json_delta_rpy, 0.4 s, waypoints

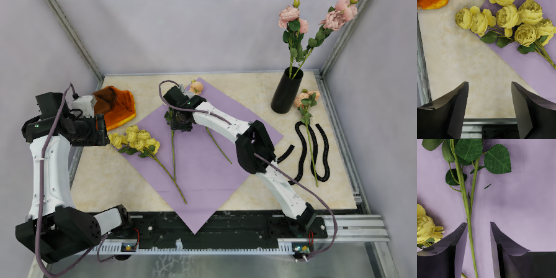R 392 133 58, 42 30 -86, 5 -95 -31, 27. L 264 380 198, 56 0 -83, 0 -100 1, 56. Camera -112 -20 851, 49 3 -87, 0 -100 -3

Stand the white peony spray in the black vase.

{"right": {"position": {"x": -8.7, "y": 5.7, "z": 14.5}, "rotation": {"roll": 2.1, "pitch": 0.4, "yaw": -0.3}}, "left": {"position": {"x": 0.1, "y": 0.0, "z": -0.3}, "rotation": {"roll": 0.1, "pitch": 0.1, "yaw": 0.0}, "grip": 0.62}}
